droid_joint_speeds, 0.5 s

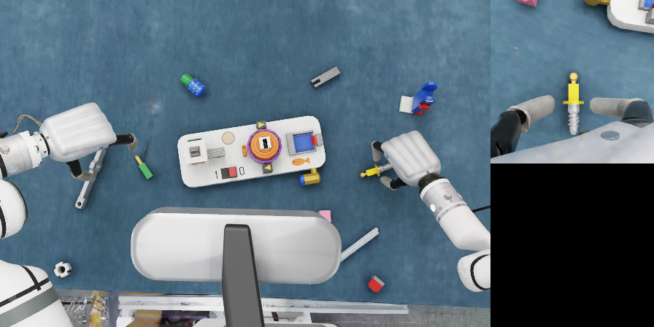R joints 51 -75 -21 -96 -57 63 -15, 355 -240 61, -12 37 -92, 95 31 0, 34, tips -2 91 128, -16 121 152, -14 79 81, -30 80 71, -46 83 61. L joints -71 -70 72 -64 85 104 -38, 339 285 219, -39 -31 -86, 61 -79 1, 76, tips 3 74 139, 17 143 150, 18 80 82, 34 81 71, 54 79 71. Camera 199 41 1120, 15 0 -99, 1 -100 0

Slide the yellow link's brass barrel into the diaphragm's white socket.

[0.00, 0.00, 0.00, 0.00, 0.00, 0.00, 0.00, 0.68, 0.000, 0.000, 0.000, 0.000, 0.000, 0.000, 0.000, 0.000, 0.000, 0.000, 0.000, 0.000, 0.000, 0.000, 0.000, 0.15, 0.01, 0.00, 0.19, 0.00, 0.06, -0.07, 0.14, 0.000, 0.000, 0.000, 0.000, 0.000, 0.000, 0.000, 0.000, 0.000, 0.000, 0.000, 0.000, 0.000, 0.000, 0.000]
